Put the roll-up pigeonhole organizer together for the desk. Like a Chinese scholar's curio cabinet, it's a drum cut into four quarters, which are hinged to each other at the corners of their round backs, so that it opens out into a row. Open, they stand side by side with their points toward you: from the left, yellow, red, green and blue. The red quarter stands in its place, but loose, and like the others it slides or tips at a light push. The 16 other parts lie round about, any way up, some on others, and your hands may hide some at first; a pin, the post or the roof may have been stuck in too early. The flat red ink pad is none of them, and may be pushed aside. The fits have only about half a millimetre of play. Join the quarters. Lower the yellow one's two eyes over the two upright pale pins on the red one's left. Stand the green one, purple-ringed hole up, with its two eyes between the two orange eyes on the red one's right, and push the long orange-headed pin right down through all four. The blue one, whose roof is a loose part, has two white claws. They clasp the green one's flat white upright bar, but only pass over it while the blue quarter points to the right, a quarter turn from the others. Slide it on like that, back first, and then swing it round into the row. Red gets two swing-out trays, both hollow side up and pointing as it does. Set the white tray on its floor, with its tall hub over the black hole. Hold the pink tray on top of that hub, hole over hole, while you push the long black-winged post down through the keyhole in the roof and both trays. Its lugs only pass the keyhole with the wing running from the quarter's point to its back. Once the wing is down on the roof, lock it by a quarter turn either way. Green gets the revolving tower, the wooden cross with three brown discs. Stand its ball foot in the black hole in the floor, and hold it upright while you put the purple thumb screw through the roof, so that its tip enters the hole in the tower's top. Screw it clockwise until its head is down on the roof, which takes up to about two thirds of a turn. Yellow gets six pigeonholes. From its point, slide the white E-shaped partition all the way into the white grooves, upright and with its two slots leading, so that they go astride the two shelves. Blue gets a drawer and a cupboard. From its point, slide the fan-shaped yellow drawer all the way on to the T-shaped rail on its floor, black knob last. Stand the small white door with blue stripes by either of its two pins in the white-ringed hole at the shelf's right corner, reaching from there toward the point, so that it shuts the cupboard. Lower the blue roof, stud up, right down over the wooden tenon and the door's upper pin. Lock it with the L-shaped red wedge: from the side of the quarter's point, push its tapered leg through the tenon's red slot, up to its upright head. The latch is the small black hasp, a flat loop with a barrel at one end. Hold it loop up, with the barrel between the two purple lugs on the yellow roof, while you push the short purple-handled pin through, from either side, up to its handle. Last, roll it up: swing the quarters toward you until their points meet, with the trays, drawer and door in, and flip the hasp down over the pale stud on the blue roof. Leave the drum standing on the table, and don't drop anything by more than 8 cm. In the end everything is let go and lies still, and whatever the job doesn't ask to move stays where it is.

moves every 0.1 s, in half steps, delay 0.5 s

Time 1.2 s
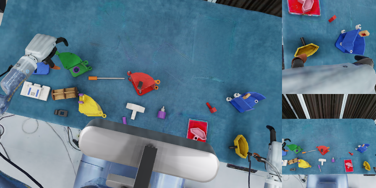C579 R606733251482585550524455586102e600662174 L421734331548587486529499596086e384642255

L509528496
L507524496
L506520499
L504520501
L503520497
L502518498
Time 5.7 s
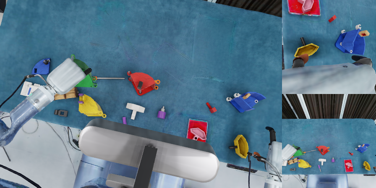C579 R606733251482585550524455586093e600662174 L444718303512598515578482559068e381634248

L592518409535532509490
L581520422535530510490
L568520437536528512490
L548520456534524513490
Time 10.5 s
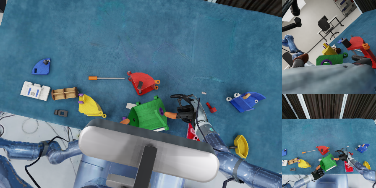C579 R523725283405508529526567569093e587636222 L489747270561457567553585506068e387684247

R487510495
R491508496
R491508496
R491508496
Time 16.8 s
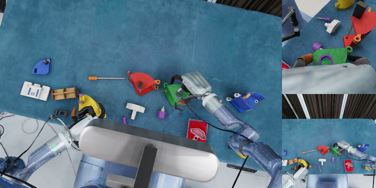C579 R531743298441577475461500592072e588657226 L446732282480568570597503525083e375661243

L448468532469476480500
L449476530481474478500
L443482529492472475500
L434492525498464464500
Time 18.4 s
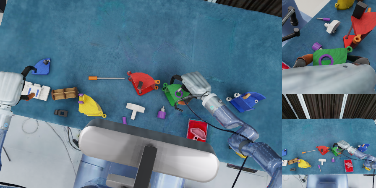C579 R531743298441577475461500592072e588657226 L400720303543585531510462592083e370647233

hold
hold
R496502501
R492504502
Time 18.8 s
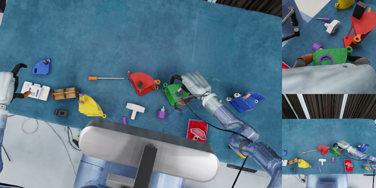C579 R531743298441577475461500592072e588657226 L395721304547581535498461592083e369649232

R490506502
R490504502
R491502504
R489500505
R493500504
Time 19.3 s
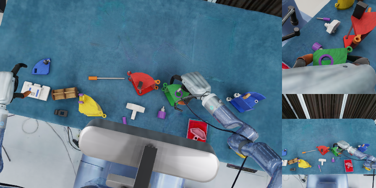C579 R531743298441577475461500592072e588657226 L395720304548580536498460592083e369649232

R490500502
R491500504
R492500502
R493500504
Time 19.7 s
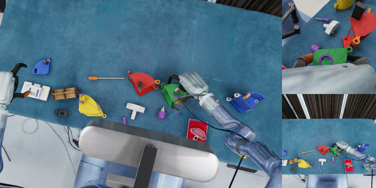C579 R529744298441577475461500592072e588659226 L395720304548580536498460592083e369649232

R489500505
R491500504
R490500502
R491500504
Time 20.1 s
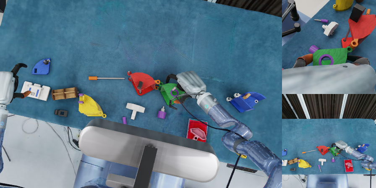C579 R527744299441577475461500592072e587659227 L395720304548580536498460592083e369649232

R492500502
hold
hold
hold
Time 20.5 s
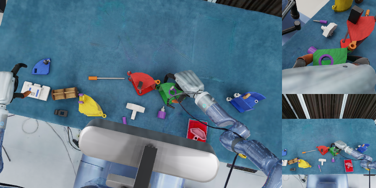C579 R525744299441577475461500592072e587660227 L395720304548580536498460592083e369649232

hold
hold
R500500500500502502490
R500502500
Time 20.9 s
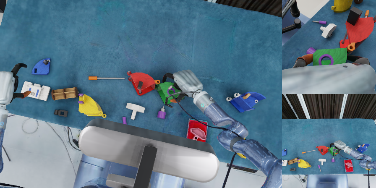C579 R524743300441577475461500592072e587661227 L395720304548580536498460592083e369649232

R500504500
hold
hold
R500500500
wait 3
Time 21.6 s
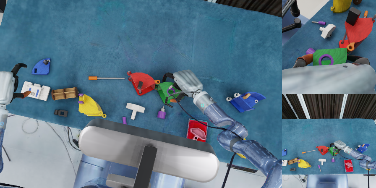C579 R524743300440576476462499593072e587661227 L395720304548580536498460592083e369649232

R500500500500500500529
R500500500500500500529
R500500500500500500522
R500500500500500500506
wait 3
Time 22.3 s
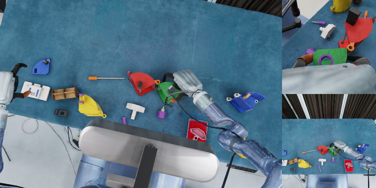C579 R524744300440576476462500593087e587661227 L395720304548580536498460592083e369649232

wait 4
R504488501 L513514503498500498460
R509474504 L526528508495502497460
R519468504 L555552516492504494466
R522470499503502497500 L569568523490504494488
R535470490505506495500 L584584526488506491495
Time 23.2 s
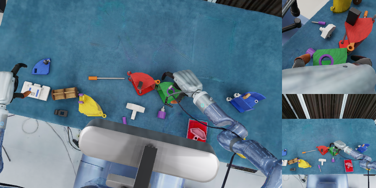C579 R524743300440576476462500593088e587661227 L395720304548580536498460592083e369650232

R545468484503510497500 L589588529488506491500
R574474465509518494500 L591592529488508491500
R593480450514524491500 L593590528488508491500
R609484438513534493500 L586586526488506491500
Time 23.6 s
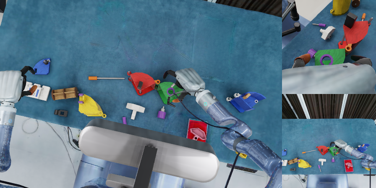C579 R526738300440577477462499592088e589656225 L404729307550580532498465594031e372657236

R615484435516534490500 L581580525490506490500
R618488430518534490500 L566568522492504494500
R617488428520532487500 L557558518493504495500
R615488429519532485500 L542542513495504497500
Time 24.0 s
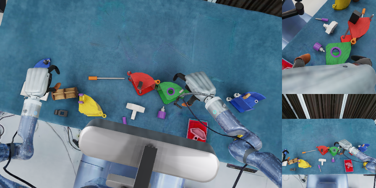C579 R538733293444582488470494595088e595652213 L421747313557579522500473596031e378672243

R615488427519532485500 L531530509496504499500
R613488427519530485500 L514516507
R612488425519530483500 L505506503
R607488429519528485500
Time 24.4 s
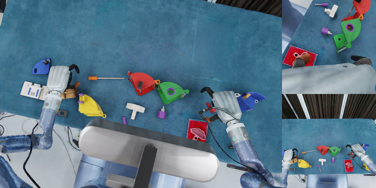C579 R558730282449586508488484598088e600649197 L433759317561577517501478598031e386682248

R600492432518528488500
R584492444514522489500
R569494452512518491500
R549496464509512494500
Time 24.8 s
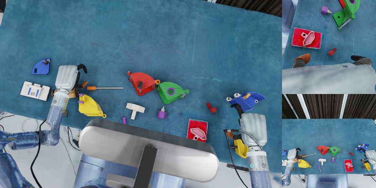C579 R581727268463588530507470595088e601650181 L438764319562577513502481598031e391686249

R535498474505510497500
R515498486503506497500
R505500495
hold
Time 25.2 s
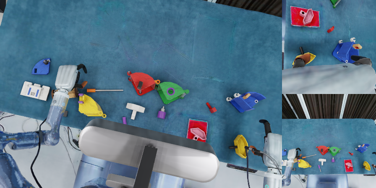C579 R601725255478586547521457588088e600653170 L438765319562577514502481598031e391686249

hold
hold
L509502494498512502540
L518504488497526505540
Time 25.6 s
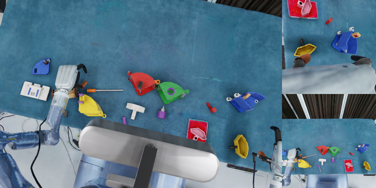C579 R606724251482585550524455586089e599655167 L438765319562577513503481598031e391686249

L515504486496534509537
L512504489496534511521
L512506489496534511512
L512506489496534511505
L512510489498532511500
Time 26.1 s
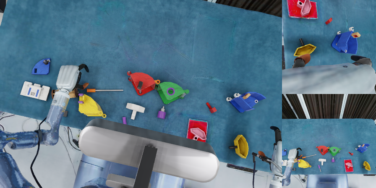C579 R606724251482585550524454586089e599655167 L441765317563577507511482598060e391684251

L510512492498528511500
L505510495499516506500
L502510498501508504500
L501514496
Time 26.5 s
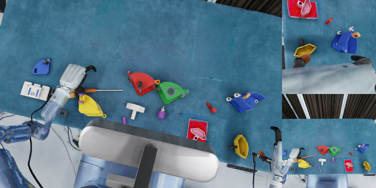C579 R606724251482585550524454586089e599655167 L445766314558581489535487593076e391680254

L505516495
L503514495498502500500
L500510498
L500510498
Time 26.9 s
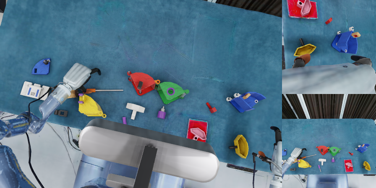C579 R606724251482585550524454586089e599655167 L446768313553583482547489588076e393678257

L502512498
L501512496
L499508496
hold
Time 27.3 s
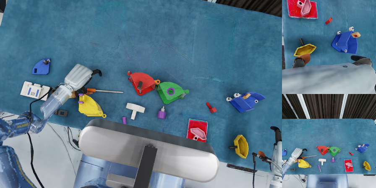C579 R606724251482585550524454586089e599655167 L447771312552583481548490587076e394680257

hold
hold
L500500500500500500460
L500500500500500500460
